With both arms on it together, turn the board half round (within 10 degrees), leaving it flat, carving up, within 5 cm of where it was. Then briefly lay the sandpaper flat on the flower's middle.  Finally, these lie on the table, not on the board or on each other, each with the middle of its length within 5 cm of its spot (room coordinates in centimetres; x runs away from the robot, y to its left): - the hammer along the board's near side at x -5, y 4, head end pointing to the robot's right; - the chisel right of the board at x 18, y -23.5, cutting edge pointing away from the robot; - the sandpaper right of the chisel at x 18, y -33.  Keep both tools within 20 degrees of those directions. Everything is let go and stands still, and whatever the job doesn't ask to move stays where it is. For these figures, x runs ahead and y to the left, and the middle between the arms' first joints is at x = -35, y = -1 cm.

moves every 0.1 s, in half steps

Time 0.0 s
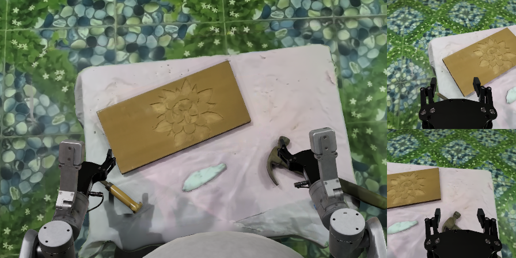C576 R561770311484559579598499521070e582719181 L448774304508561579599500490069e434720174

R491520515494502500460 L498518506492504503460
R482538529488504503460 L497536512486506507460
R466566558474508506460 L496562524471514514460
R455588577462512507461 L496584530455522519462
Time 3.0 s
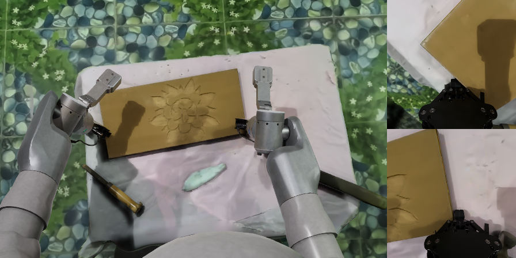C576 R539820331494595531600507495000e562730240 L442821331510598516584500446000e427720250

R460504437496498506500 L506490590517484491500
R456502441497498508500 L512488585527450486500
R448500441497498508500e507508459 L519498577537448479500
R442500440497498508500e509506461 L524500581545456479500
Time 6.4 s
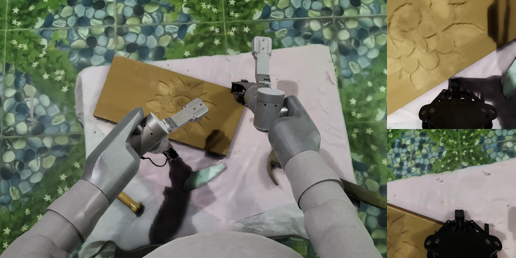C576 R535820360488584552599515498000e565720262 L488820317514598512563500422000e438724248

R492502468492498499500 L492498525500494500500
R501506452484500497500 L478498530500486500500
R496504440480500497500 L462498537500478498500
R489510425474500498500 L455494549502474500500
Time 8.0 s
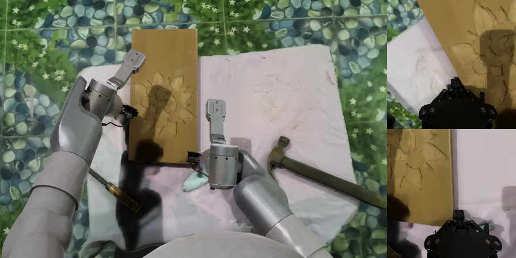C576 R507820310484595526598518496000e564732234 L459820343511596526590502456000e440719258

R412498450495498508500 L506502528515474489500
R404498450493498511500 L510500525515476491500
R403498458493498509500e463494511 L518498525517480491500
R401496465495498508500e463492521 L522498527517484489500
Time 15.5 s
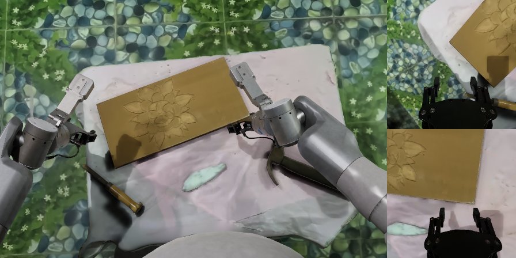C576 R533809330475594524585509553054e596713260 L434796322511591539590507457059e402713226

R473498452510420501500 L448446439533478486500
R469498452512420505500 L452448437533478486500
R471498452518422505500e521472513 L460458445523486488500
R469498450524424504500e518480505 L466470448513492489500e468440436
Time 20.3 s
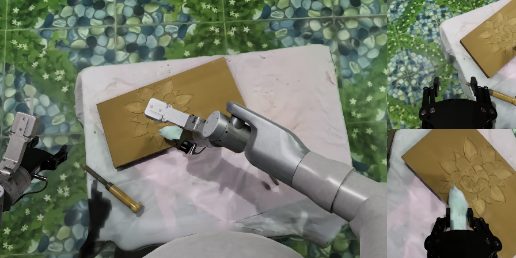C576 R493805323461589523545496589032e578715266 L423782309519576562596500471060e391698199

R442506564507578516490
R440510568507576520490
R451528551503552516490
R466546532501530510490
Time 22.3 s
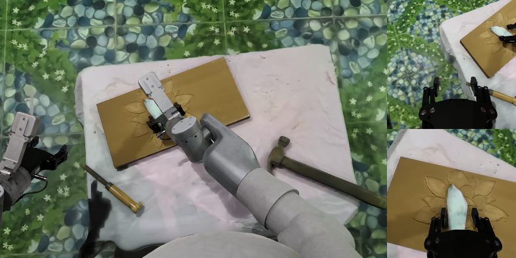C576 R482815337468583545582500558049e553720259 L423782309519576562596500471060e391698199

Re505496508
R504498506
hold
hold
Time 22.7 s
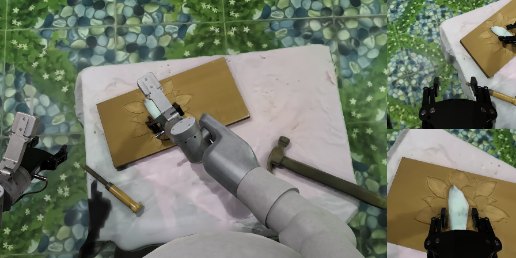C576 R482815337468583546581500558049e553720260 L423782309519576562596500471060e391698199

hold
hold
hold
hold
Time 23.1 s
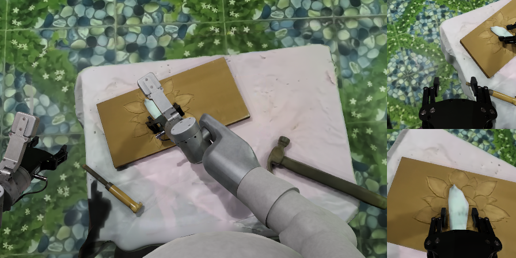C576 R482815337468583546582500558049e553720260 L423782309519576562596500471060e391698199

R500500500500500500460
R500500500500500500460
R500500500500500500462
R502502500498500500468
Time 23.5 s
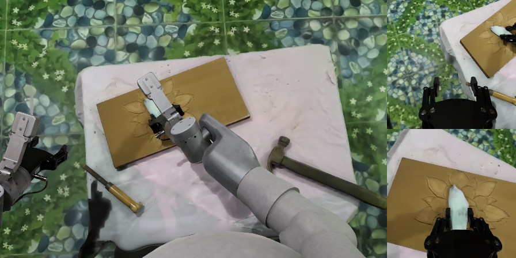C576 R482814337468583546582500558032e554720260 L423782309519576562596500471060e391698199

R502494500498500500468
R502486500500500500468
R506470500
R512462499
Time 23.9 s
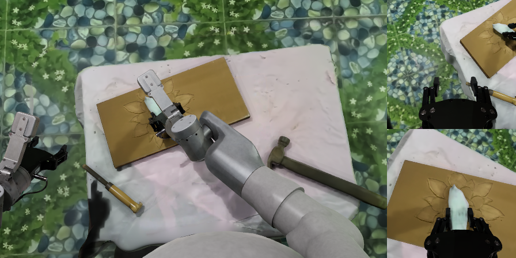C576 R483810338468583546581500558032e558721259 L423782309519576562596500471060e391698199

R555466508498506500490e568506501
R593474516498510500490e588506496
R626490524500514498490
R628498521498518500490
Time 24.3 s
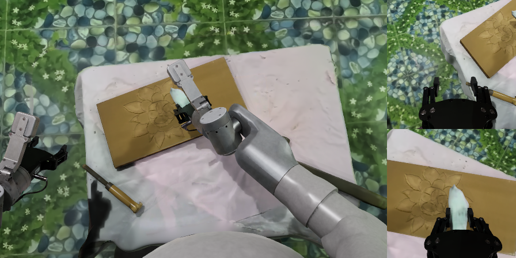C576 R502805342471583547586500551032e573722258 L423782309519576562596500471060e391698199

R632504519496522498490
R632502521498524498490
R628502519498522500490
R630504519498524500490
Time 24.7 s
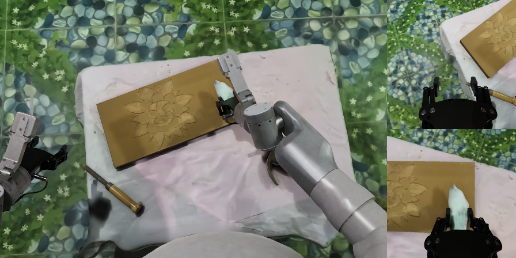C576 R528805346480584550593500537032e586722254 L423782309519576562596500471060e391698199

R632502521500524500490
R630502521500524500490
R632502521500524500490e532498476
R630500521502524500490e528498476
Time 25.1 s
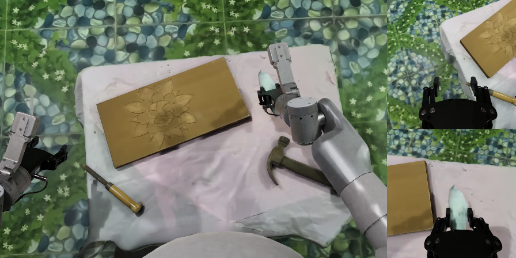C576 R554805351488584554598500521032e595720250 L423782309519576562596500471060e391698199

R631506517500522500490
R632506519500520500490
R614530518502518500490
R591552516502516500490
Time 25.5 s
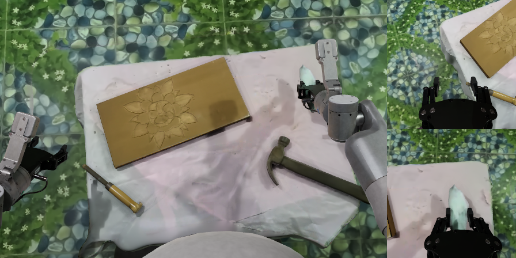C576 R579809355496583556600500507032e599718250 L423782309519576562596500471060e391698199

R548558505500508500490
R512548501
R494536500
R496528500
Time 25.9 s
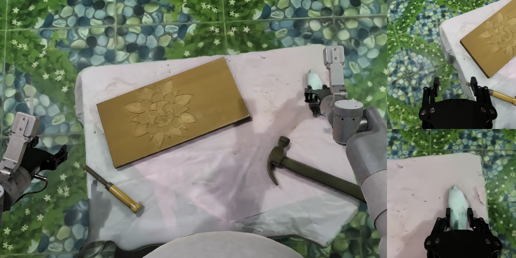C576 R583818355497583556600500505032e595719253 L423782309519576562596500471060e391698199

R496516500
R496506500
R496500500
R496500500
R496502498
R496502498
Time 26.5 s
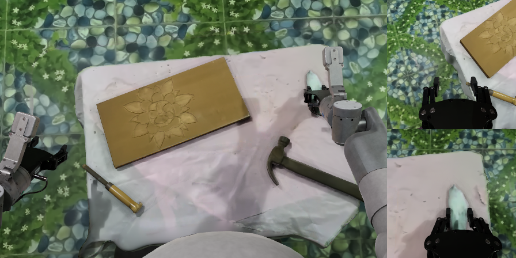C576 R583819356497583556600500505032e594719254 L423782309519576562596500471060e391698199

hold
hold
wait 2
R500500500500500500523
R500500500500500500523
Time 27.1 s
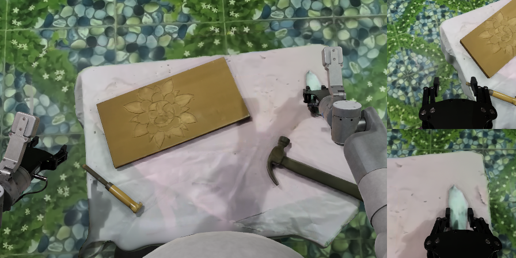C576 R583819356497583556600500505033e594719254 L423782309519576562596500471060e391698199

R500492500500500500520
R500486500500500500506
R500460498
R498436494
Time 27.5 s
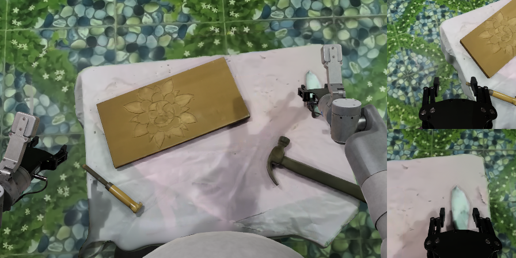C576 R581816355497583555600500505053e596719252 L423782309519576562596500471060e391698199

R456440471500492500500
R420458447498484500500
R395484429496480502500
R393498429498480500500
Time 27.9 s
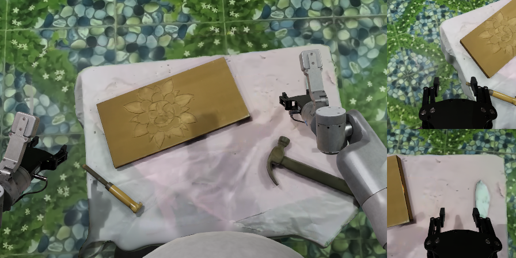C576 R567806348492583555599501514053e601720244 L423782309519576562596500471060e391698199

R389508423498478500500
R383508424498476502500
R385506426498474502500e478520467
R385506426498474502500e474520472
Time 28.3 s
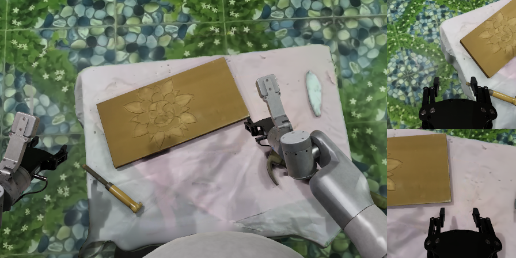C576 R545807333483584552595500531053e598723238 L423782309519576562596500471060e391698199

R383506424498474504500
R385506426500472502500
R385504426502472502500
R383504426502472504500
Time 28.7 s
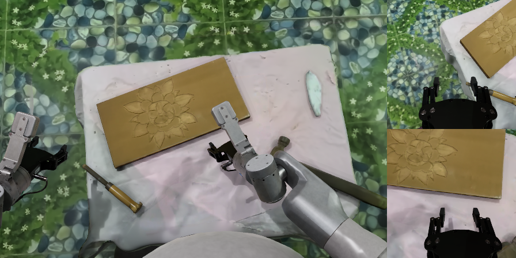C576 R521808319472583548587501549053e594726235 L423782309519576562596500471060e391698199

R385504428502474504500
R385502428504474504500e457518487
R383502428504476504500e453518485
R383504424502476504500
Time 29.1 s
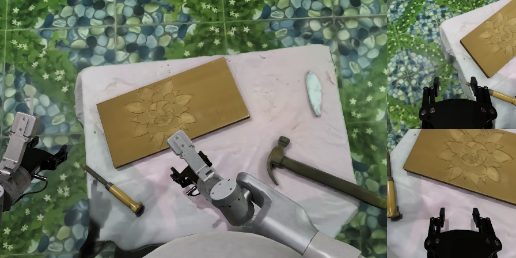C576 R498808304461581545577502564053e586729233 L423782309519576562596500471060e391698199

R387504426504478504500
R387504428504480504500
R391504431504482504500
R393504433504484504500
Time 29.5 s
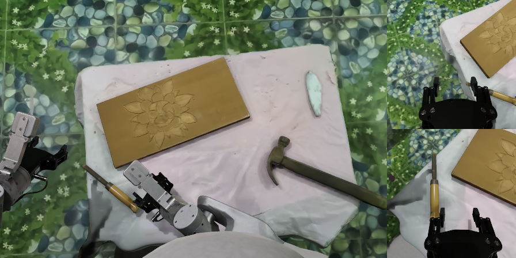C576 R474808290452578541566501575053e575732232 L423782309519576562596500471060e391698199

R422504449502488502500
R445504462502492500500
R477504484
R491502493
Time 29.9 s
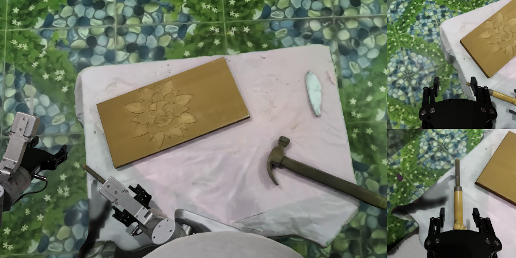C576 R462809282449577539561500579053e567732232 L423782309519576562596500471060e391698199

R504504500
R504502500
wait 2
R490516507500500500490
R481532513500498500490
